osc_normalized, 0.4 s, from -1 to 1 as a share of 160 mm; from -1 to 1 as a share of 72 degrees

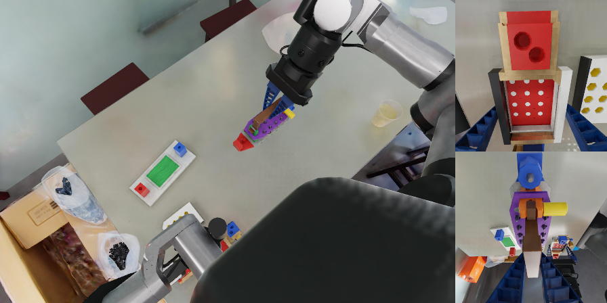R 349 -310 231, 1 49 -87, -100 0 -1, 18. L 208 13 28, 0 0 -100, 100 -2 0, 86. Camera 142 -1 886, 28 -23 -93, -64 -76 0

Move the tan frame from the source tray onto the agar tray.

[0.000, 0.000, 0.000, 0.000, 0.000, 0.000, 0.94, 0.001, 0.000, -0.009, 0.000, 0.000, 0.000, -0.45]
